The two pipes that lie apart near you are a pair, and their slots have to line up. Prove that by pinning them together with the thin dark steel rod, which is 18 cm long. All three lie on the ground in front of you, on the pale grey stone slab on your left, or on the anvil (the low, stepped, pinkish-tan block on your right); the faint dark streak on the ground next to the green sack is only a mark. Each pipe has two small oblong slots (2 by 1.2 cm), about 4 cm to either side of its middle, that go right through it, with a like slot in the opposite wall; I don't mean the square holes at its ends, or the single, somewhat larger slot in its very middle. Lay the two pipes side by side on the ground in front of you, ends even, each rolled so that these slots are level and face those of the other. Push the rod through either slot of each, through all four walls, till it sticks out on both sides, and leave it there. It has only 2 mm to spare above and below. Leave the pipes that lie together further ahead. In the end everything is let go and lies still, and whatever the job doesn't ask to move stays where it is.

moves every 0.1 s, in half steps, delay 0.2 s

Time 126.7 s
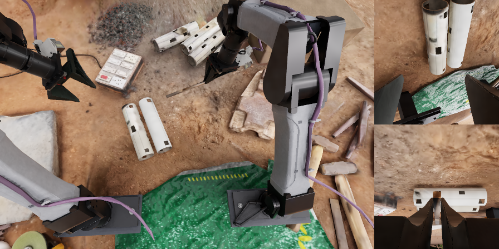C568 R518629345482598489540498408009 L418612324542589517582455535078

hold
hold
hold
R502518499
R502536499
R501568492
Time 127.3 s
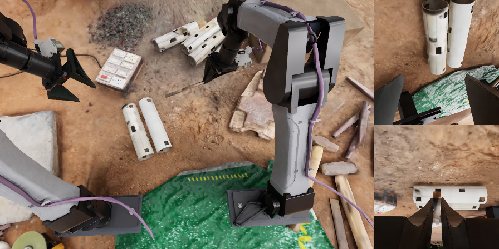C568 R518629345480598490540498409009 L418612324542589517582455535078

R504594482492500499492
R503610475489500499492
R502616470489502499492
R501600469489502499492
R498584471489502499492
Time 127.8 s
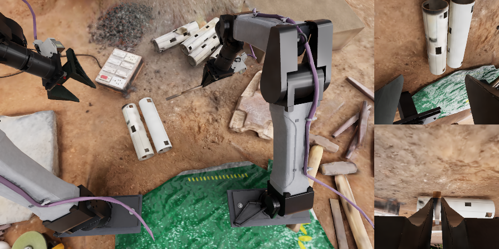C568 R517643347479598494541503409009 L418612324542589517582455535078

R492562471490502497492
R490548470492502499492
R488534469490502497492
R489526473490504497492
R493524475490504497492
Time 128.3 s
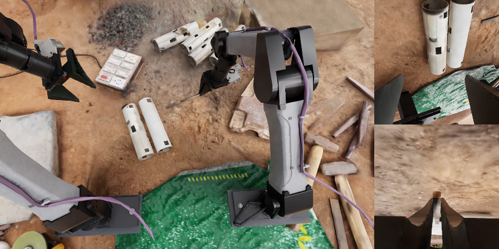C568 R515652345479598493542502409009 L418612324542589517582455535078

R497524477490506497492
R500524477492506499492
R501524479492504499492
R503522478490504497492
R504520479492504496492
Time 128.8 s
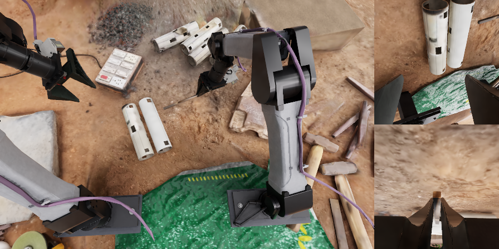C568 R513653344479597492542502409009 L418612324542589517582455535078

R504520482493504498492
R505522481492504496492
R505518484493504498492
R504514489
R502508493
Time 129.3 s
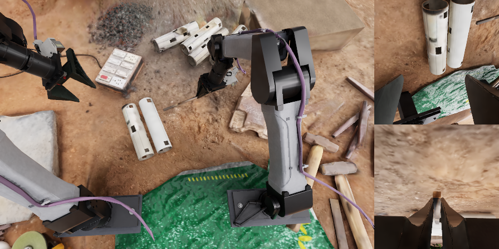C568 R513654343479597491541500409009 L418612324542589517582455535078

hold
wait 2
R497502500
R493502498
R486504495
R481506492
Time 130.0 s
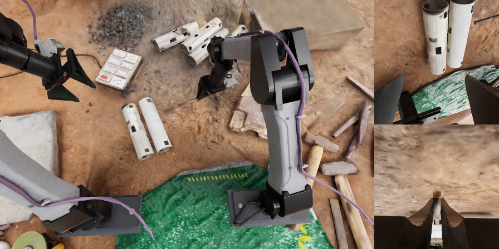C568 R513655342480597489540498408009 L418612324542589517582455535078

R479504493
R481502492
R489500496
R496500498
hold
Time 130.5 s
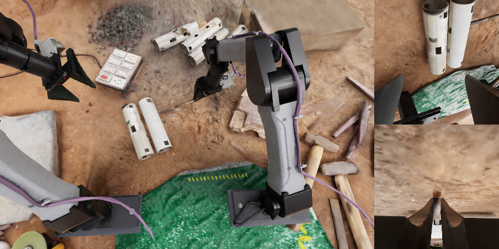C568 R509656340480597489541498409009 L418612324542589517582455535078

hold
hold
R499500498
R495500496
R488498494
R482496493
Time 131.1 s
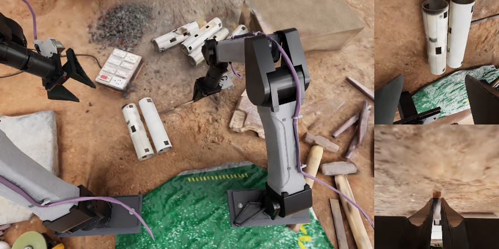C568 R509657340480597489540498408009 L418612324542589517582455535078

R477494493
R478492494
R478492494
R478490494
R478490494
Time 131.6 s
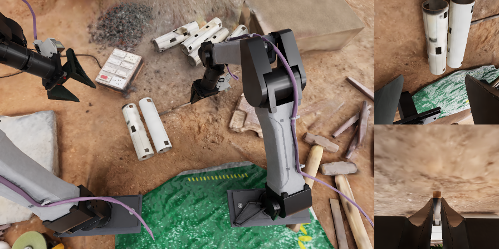C568 R506657338480597488540497408009 L418612324542589517582455535078

R478488497
R478486497
R478486497
R479486499
R479484499
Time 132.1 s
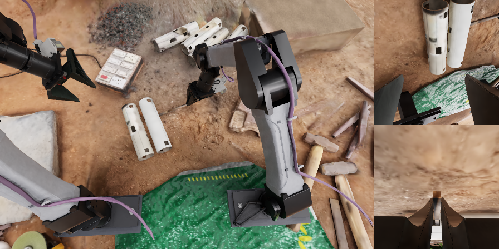C568 R502658336480597488540497409009 L418612324542589517582455535078

R479484499
R479484499
R484482502
R489482506
R495482509
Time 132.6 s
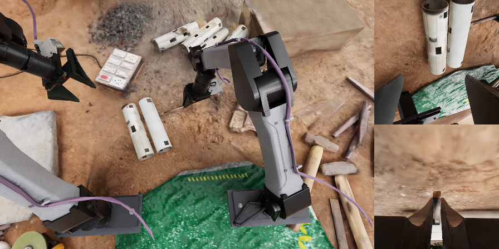C568 R498658334480597487540496408009 L418612324542589517582455535078

R497482510
R499482511
R499482511
R499482511
R499482511
R497482510
R497482510
R498484507
R498490504
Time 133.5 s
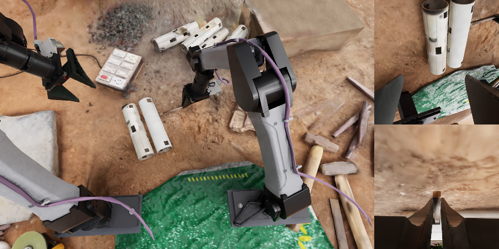C568 R497658334480597488540496408009 L418612324542589517582455535078

R498496501
R498496501
R498496501
R498496501
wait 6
R494498499
R490498497
R486498495
R482498493
R477498490
R474500490
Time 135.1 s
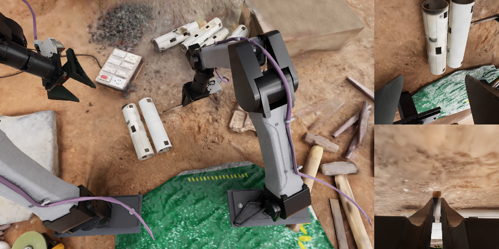C568 R497657335481598489540498408009 L418612324542589517582455535078

R473502488
R476504488
R476504488
R476504488
R470504488
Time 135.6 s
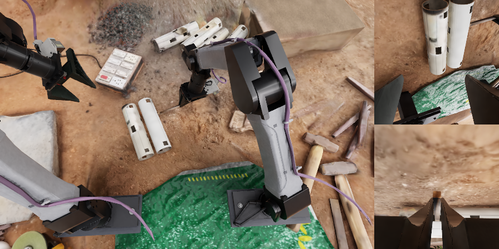C568 R494656334481598490540498409009 L418612324542589517582455535078

R468504484
R465504484
R465504484
R468504484
R471506485
